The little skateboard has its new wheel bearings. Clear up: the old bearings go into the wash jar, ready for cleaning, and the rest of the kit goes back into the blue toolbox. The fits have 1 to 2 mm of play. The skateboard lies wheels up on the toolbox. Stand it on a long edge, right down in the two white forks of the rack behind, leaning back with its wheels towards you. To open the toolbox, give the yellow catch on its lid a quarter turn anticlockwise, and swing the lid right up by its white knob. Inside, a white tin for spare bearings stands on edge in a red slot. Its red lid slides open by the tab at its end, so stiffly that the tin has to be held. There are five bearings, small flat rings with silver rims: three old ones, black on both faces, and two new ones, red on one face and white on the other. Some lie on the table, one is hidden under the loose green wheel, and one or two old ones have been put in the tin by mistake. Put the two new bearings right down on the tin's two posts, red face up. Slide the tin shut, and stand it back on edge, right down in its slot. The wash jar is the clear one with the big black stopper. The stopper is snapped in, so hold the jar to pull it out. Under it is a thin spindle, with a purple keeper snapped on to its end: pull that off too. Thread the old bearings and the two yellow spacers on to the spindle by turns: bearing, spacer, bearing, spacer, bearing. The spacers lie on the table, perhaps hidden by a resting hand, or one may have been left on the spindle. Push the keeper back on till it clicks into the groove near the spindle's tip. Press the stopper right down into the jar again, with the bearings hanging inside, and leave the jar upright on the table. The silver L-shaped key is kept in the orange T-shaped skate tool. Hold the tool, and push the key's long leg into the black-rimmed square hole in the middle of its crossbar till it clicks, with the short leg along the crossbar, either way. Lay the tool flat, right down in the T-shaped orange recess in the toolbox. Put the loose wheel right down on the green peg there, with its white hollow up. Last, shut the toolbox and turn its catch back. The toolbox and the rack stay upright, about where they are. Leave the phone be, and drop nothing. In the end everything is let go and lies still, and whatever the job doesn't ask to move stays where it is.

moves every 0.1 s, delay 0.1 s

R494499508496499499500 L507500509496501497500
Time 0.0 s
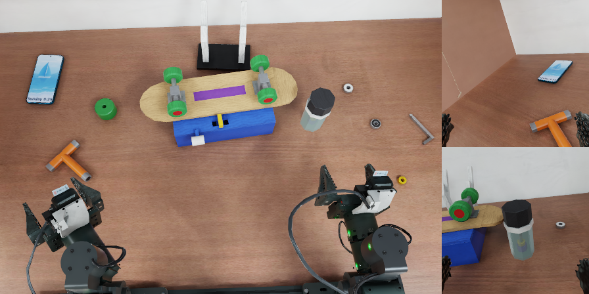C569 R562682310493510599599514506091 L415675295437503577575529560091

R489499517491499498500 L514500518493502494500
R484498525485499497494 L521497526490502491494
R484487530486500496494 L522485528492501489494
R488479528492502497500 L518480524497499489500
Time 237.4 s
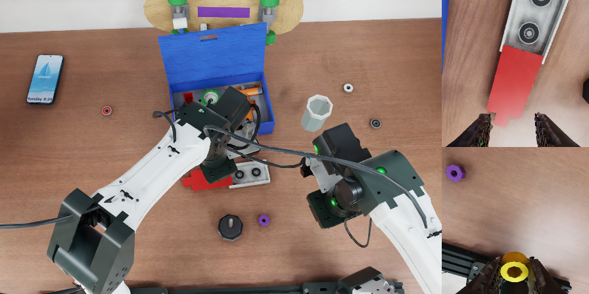C569 R551685286499600503593500538018 L499699316505600506537503407034

R500503500 L524514506496517505500
L524514507496516504500
L517519504496514505500
L512520503496511504500
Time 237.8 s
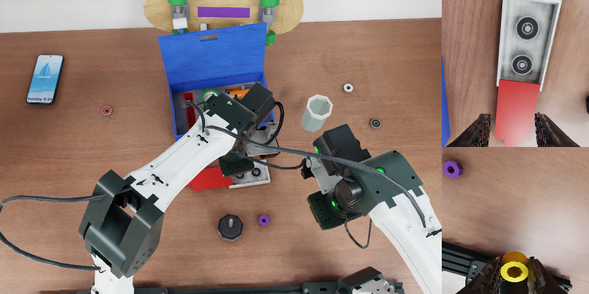C569 R551686286499600502593500537018 L508701319504600504522503403034

L509520501496510504500
L505517499496508504500
L501517498497505503500
L499516498498503503500
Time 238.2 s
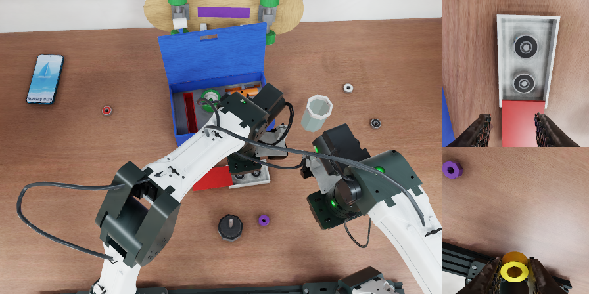C569 R551686286499600502593500538018 L511705320502600502515502401034

L496518496497502503500
L496521496497502503500
L495524494496501504500
L492526491495501505500
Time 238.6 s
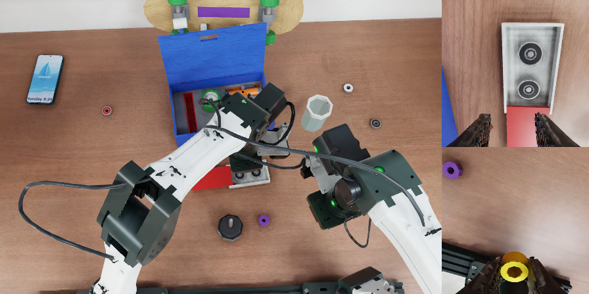C569 R551686286499600502593500538018 L512705321504600505514504401034

L491525490494501505500
L491522490494501505500
L492520490495501504500
L492519491495501504500
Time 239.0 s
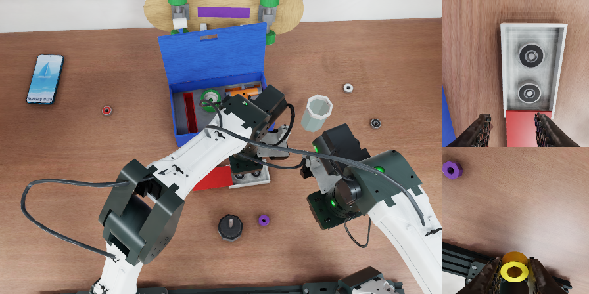C569 R551686286499600502593500538018 L512707321503600504514504401034

L492518490495501504500
L492517491495501504500
L493514492496501504500
L495509495497501503500
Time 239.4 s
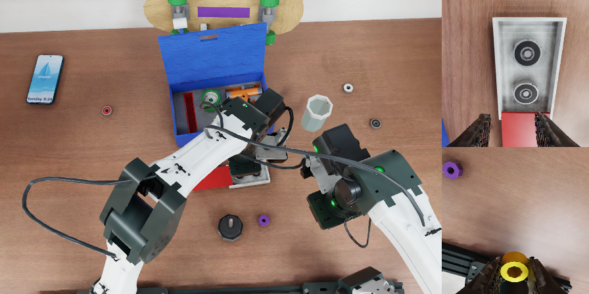C569 R551686286499600502593500538018 L510711320501600501513501401034

L497504498
L499501499
hold
hold
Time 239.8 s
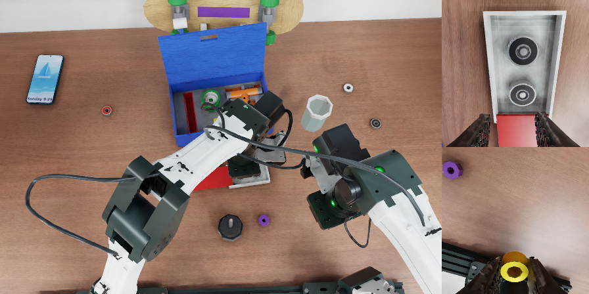C569 R551686286499600502593500538018 L510712319500600500512500401034

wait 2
L500504498
L500507497
L499510494
L500507496
L500506497
L500506497
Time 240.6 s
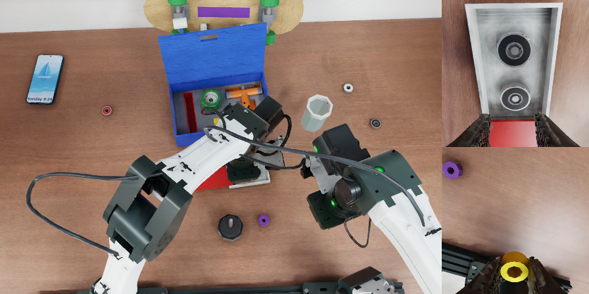C569 R551686286499600502593500538018 L509715317499600499512499401034

L501507497
L501506496
L501503498
hold
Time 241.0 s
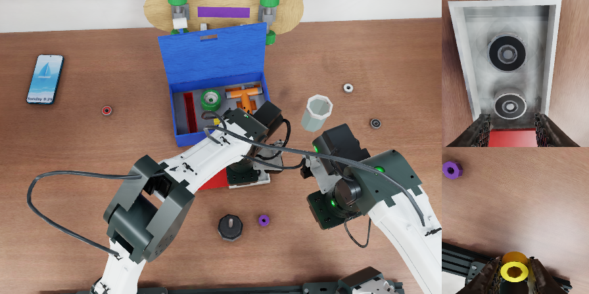C569 R551686286499600502593500538018 L509718316498600498511499401034

L501498501
L501498501
L501498501
L501498500
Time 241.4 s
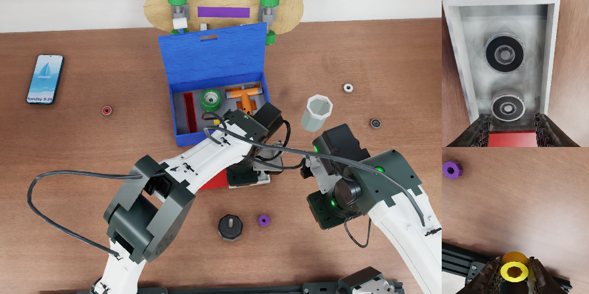C569 R551686286499600502593500538018 L509718316499600499511499401034

L501497501
L501497501
L501496501
L501496501
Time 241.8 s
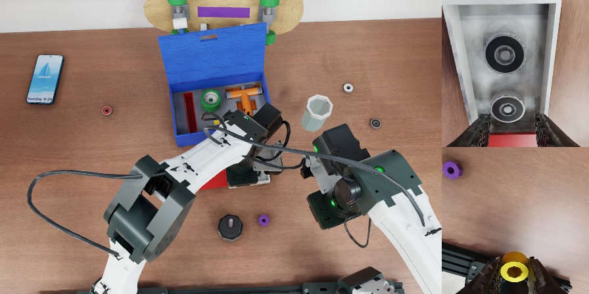C569 R551686286499600502593500538018 L509718316499600499512499401034

L501497501
L501497501
L501497501
L501497500
L501497500
L500497500
hold
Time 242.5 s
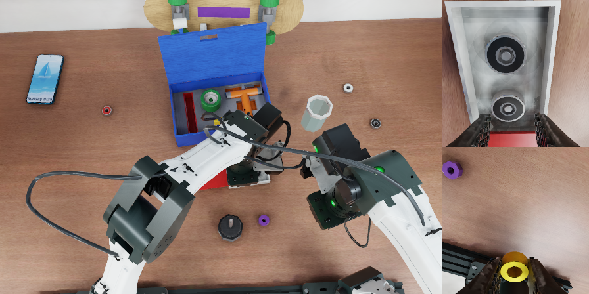C569 R551686286499600502593500538018 L510717316499600499512499401034

hold
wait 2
L501504501
L501506502
L501508502
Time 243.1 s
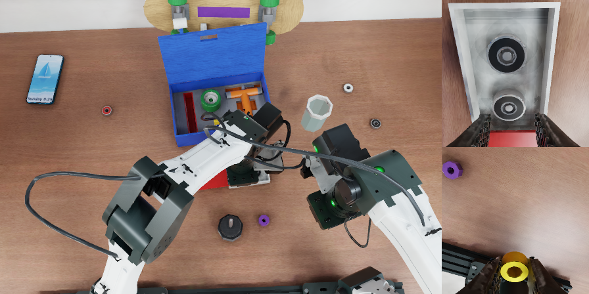C569 R551686286499600502593500538018 L510717317500600500512500401034

L500511501
L500514500
L499516499
L498515498498500502500
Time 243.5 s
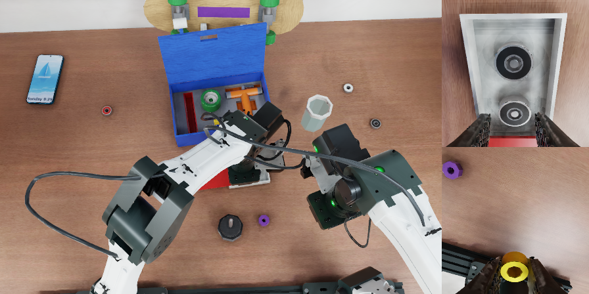C569 R551686286499600502593500538018 L511718318502600502512502401034

L497515497497500502500
L496514497497500502500
L497513497497500502500
L497512498497500502500
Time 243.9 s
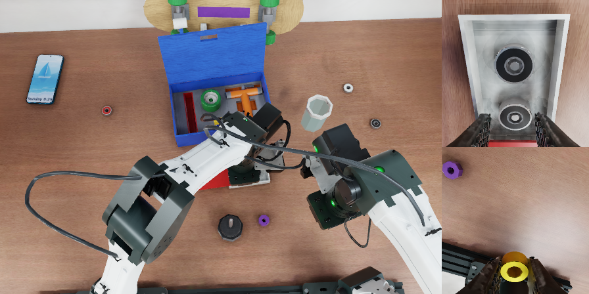C569 R551686286499600502593500538018 L511719317502600502512502401034

L497511498497500502500
L497511498497500502500
L498509499
L499504500
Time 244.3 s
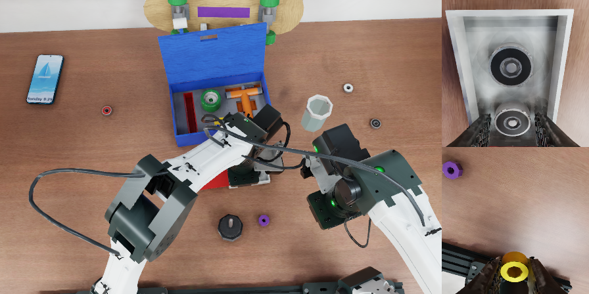C569 R551686286499600502593500538018 L510721317500600500512500401034

hold
hold
hold
L500499501500500500467
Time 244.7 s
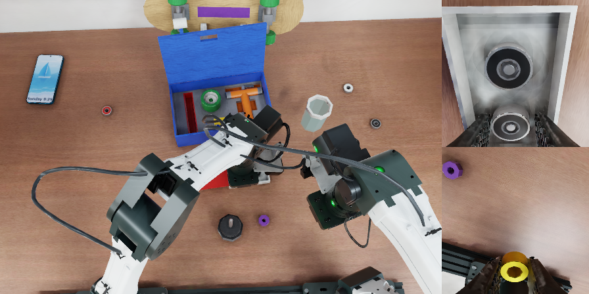C569 R551686286499600502593500538018 L510722317499600500512500401034

L501499501500500500467
L501499501500500500476
L501499501501500500476
L501499502501500500476
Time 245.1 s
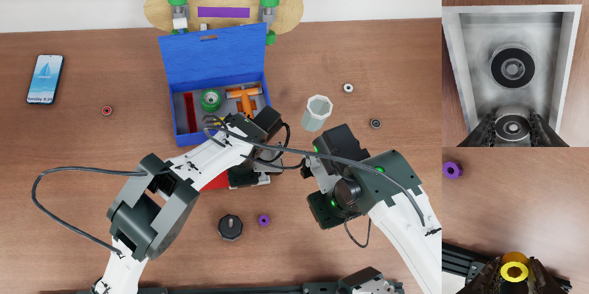C569 R551686286499600502593500538018 L510722317499600500512500401025

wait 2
L501499502
L501499501
L501499501
hold
L505494506502500498490
L510489511504500496490
L508472508503499497490
L504457502502498498490
L500448488502494498490
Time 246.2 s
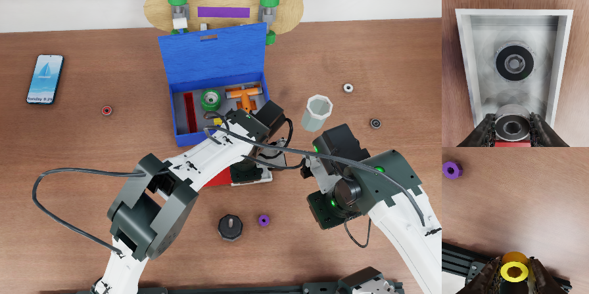C569 R551686286499600502593500538018 L511717318499600500512500401025

L499442478503489497490
L499436469504485496490
L499438463504482496490
L496443459503479497490
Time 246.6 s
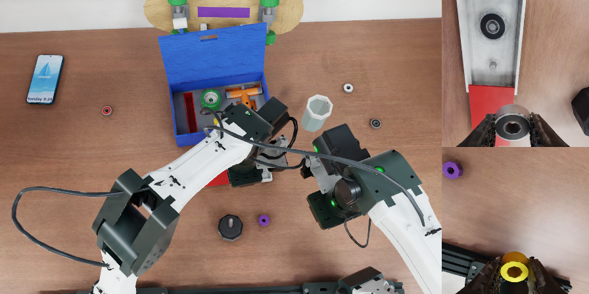C569 R551686286499600502593500538018 L509700309498600500523500403025

L493448456502478497490
L492459457501478498490
L492468461501479498490
L492479465500481499490
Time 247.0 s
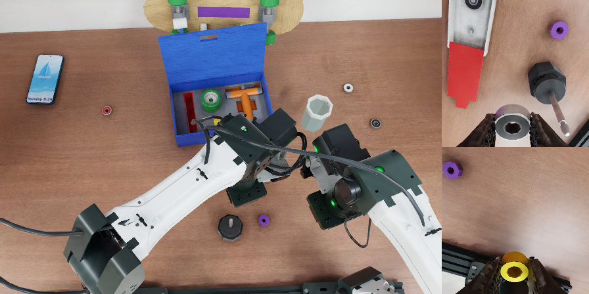C569 R551686286499600502593500538018 L508685297499600501540501409025

L492489475499486499490
L492495477499488499490
L491498477499489500490
L493498475499490500490
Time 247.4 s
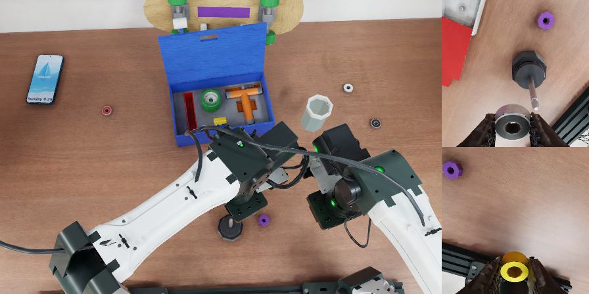C569 R551686286499600502593500538018 L506683290498600500551501414025

L494498480499492499490
L494502486499494499490
L494506489499497499490
L496507491
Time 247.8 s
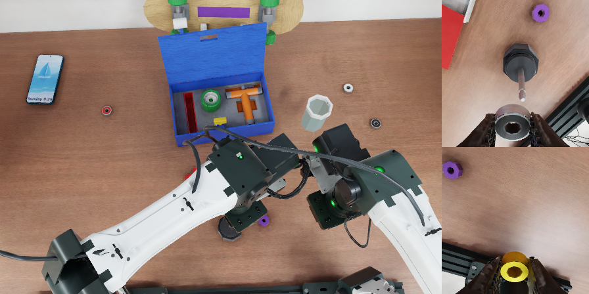C569 R551686286499600502593500538018 L505683287498600500556501417025

L497507492
L498507492
L497506492
L497503492
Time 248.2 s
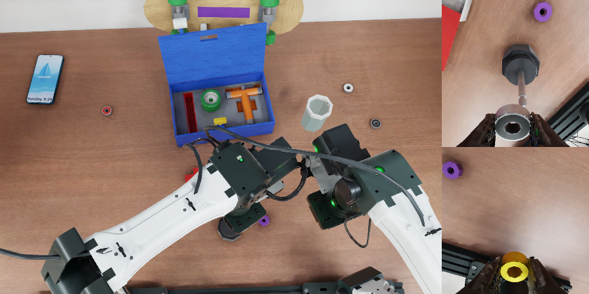C569 R551686286499600502593500538018 L505687287497600500556501417025

L497500492
L498498493
L498498493
L498498493
L498498493
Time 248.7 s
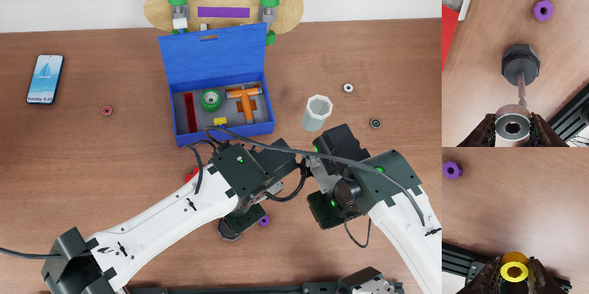C569 R551686286499600502593500538018 L505687287497600500556501417025

L499498494
L500499495
L500501497
L500501498
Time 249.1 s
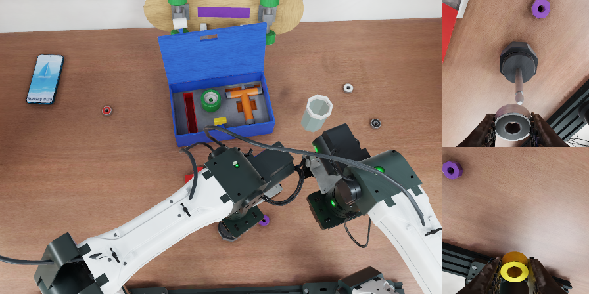C569 R551686286499600502593500538018 L504686286499600500557501418025

hold
hold
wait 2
L500504499
L500507498
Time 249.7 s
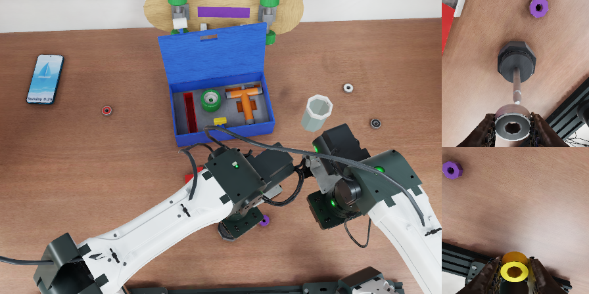C569 R551686286499600502593500538018 L504687285499600500557500418025

L499508497
L499506497
L499505498
L500506498
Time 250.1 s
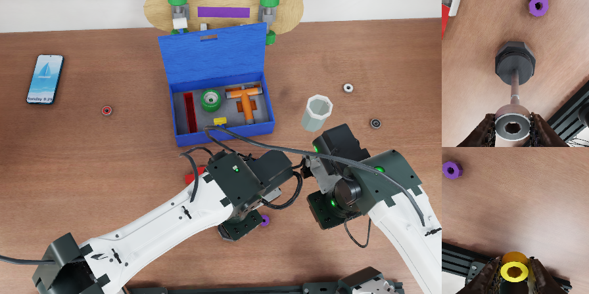C569 R551686286499600502593500538018 L504689285499600500557500418025

L500507497
L499506497
L499503498
hold
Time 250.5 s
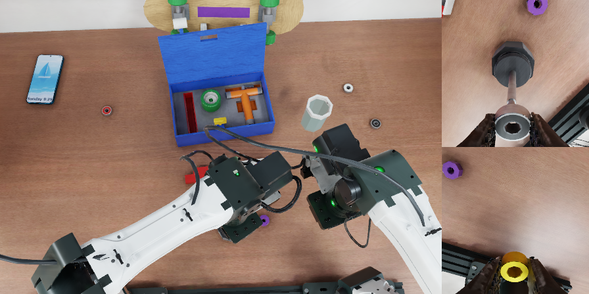C569 R551686286499600502593500538018 L504691284499600499557500418025

hold
hold
L500503501
L500506501
L500506501
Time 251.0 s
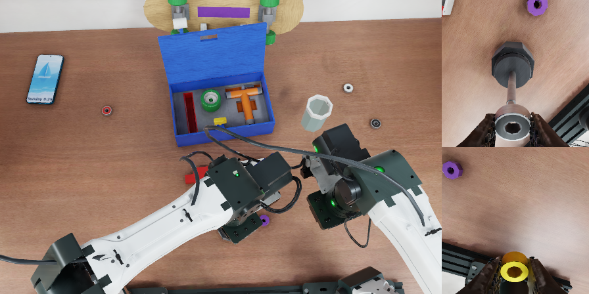C569 R551686286499600502593500538018 L504692284500600500557500418025

L499507501
L499508501
L499509500
L499509500
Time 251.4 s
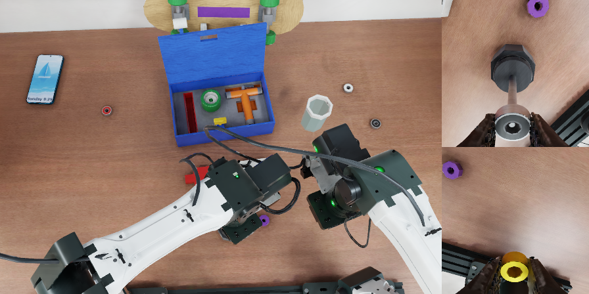C569 R551686286499600502593500538018 L504694284500600500557500418025

L499509501
L499509500
L499510500
L499511500
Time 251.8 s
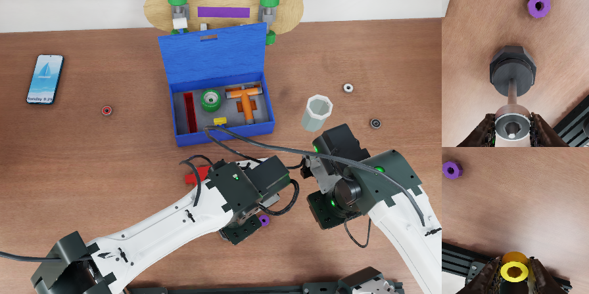C569 R551686286499600502593500538018 L505696284500600500557500418025

L499510500
L499510500
L499511500
L499511500
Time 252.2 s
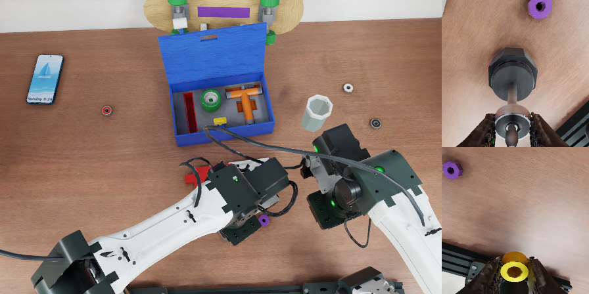C569 R551686286499600502593500538018 L505698284501600501557500418025

L498512500
L499513500
L498513500499500503490
L498513500499500503490
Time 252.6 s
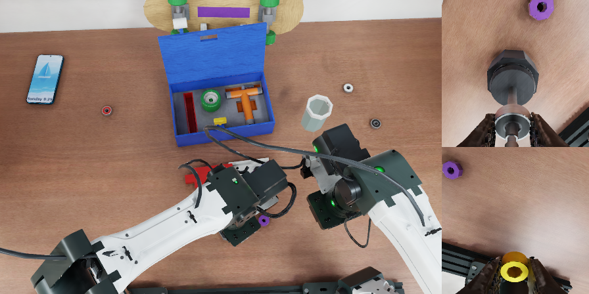C569 R551686286499600502593500538018 L505700284501600501557500418025

L498515500499500503490
L498515500498500503490
L498515500498500504490
L498515500498500503490
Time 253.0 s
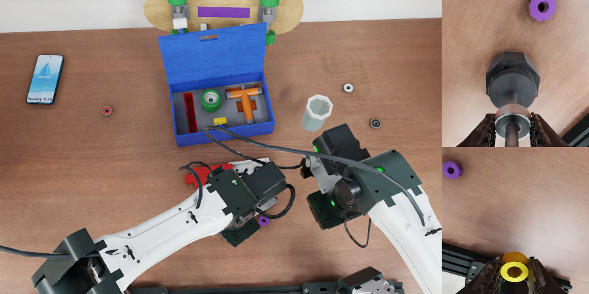C569 R551686286499600502593500538018 L505702284501600501557500418025

L498515500499500503490
L498515500499500503490
L498516500499500503490
L498515499498500504490
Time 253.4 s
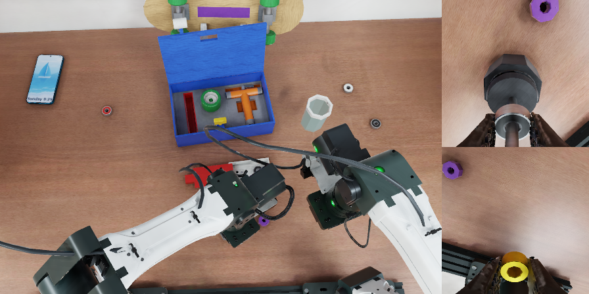C569 R551686286499600502593500538018 L505705284502600501557500418025

L497515499498500504490
L498516500499500503490
L498515500499500503490
L497512499498500504490
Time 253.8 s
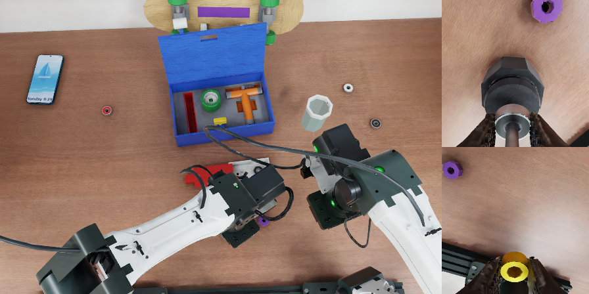C569 R551686286499600502593500538018 L505707284502600501557500418025

L498509500499500503490
L498508500499500503490
L498508500499500503490
L498508500499500503490
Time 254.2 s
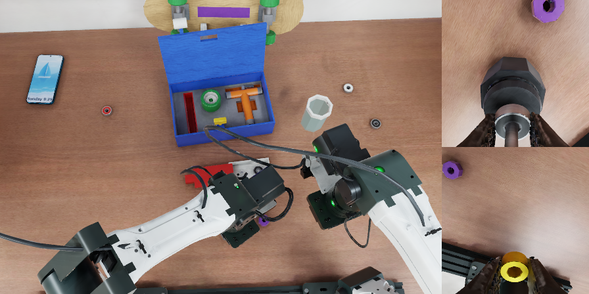C569 R551686286499600502593500538018 L505708284501600501557500418025

L498506500
L498504500
L499502500
hold
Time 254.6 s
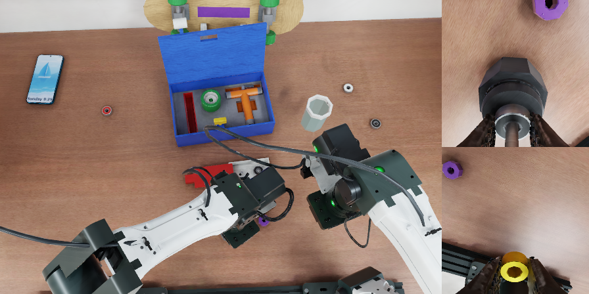C569 R551686286499600502593500538018 L505710284500600499557500418025

hold
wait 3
L499500500500500500514
L499500500500500500513
L499500500500500500511
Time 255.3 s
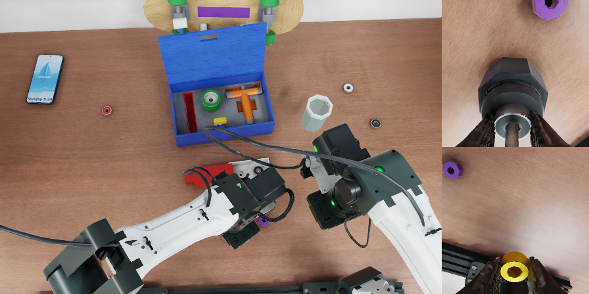C569 R551686286499600502593500538018 L504710283499600499557500418037

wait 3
L506494505501500498500
L512489509503500496500
L511476508503500496500
L509463507502500497500
L506453505502500497500
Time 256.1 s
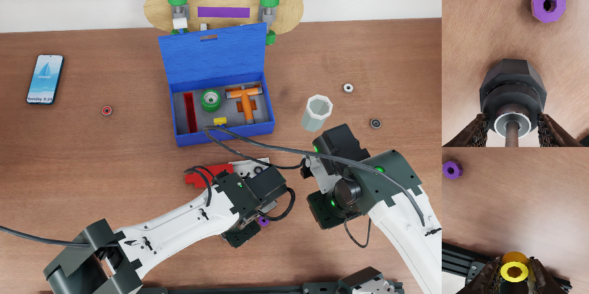C569 R551686286499600502593500538018 L505707284498600499557500418037

L505448505503500496500
L503444505503500495500
L505456505504499495500
L494464509505495494500
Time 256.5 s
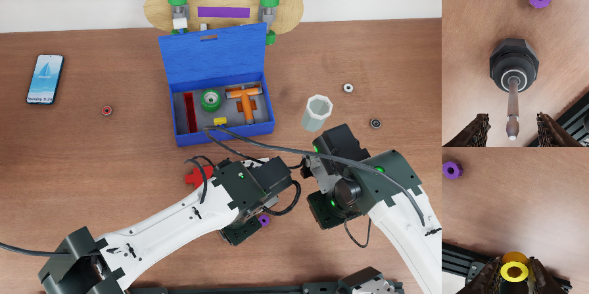C569 R551686286499600502593500538018 L504694283497600498557500418037

L480468510506491494500
L470465512507487494500
L472471511506489495500
R494499500500498500490 L467481509505488496500
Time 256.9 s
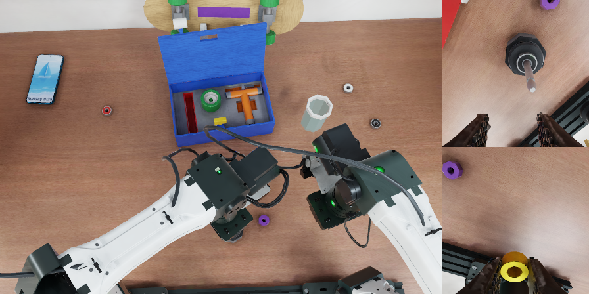C569 R551686286499600502593500538018 L497685285502600503564501423037

R487498499500495500490 L461489509504486497500
R481497500500493500490 L455490510505484497500
R485496501500495500490 L468490507505489498500
R478493503501494501490 L468492507505489498500
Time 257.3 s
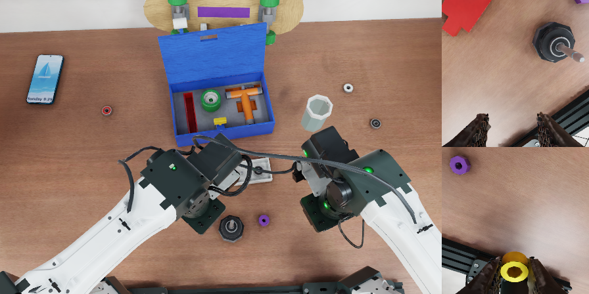C569 R547687285500600500590500544018 L485682288504600507575501434037

R470491503502491501490 L463494508505488498505
R464491503502488501490 L455493510506486497500
R474492503502492501490 L469492507505491498500
R474492504502493502490 L470494507505492498500
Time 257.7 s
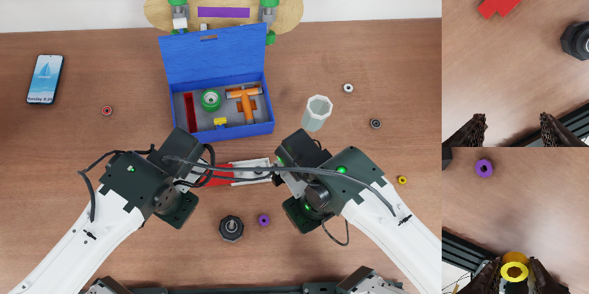C569 R538686284501600499583500555018 L474681291505599512585502447041

R469491503503491502490 L465497507505491498500
R462491503502488502490 L457497508506488497500
R472492503502492502490 L471496505505493498500
R473492503502492502490 L472499505504494498500
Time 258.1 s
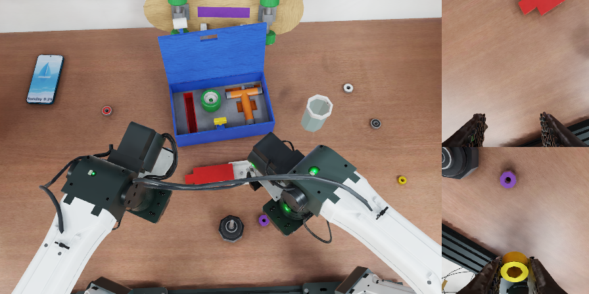C569 R529685284501600499576500565018 L462681293504598517592503460041

R469491502502490502490 L468503507504492497500
R462491502502487501490 L461505507505489496500
R472493502502491501490 L475502504504495497500
R470492502502489501490 L481501502504497497500
